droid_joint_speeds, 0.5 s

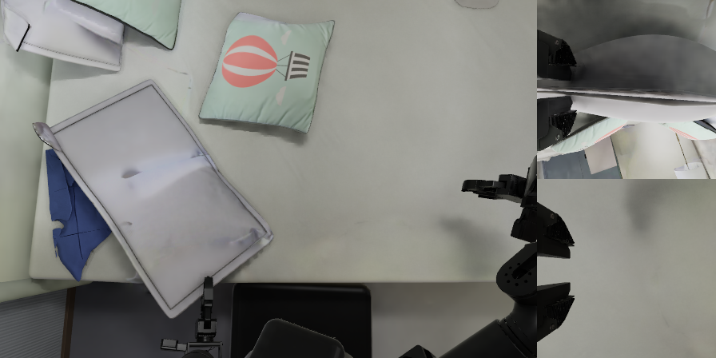R joints 55 -137 -8 -50 50 -65 -41, 453 -481 226, 9 35 -93, 22 90 36, 28. L joints 72 44 -25 -133 90 -58 -17, 166 291 133, 94 9 -33, 34 -34 88, 18. Camera 304 1 1337, 16 9 -98, 2 -100 -8

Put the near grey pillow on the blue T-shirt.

[0.00, 0.00, 0.00, 0.00, 0.00, 0.00, 0.00, 0.66, 0.00, 0.00, 0.00, -0.01, 0.00, 0.00, 0.00, 1.00]
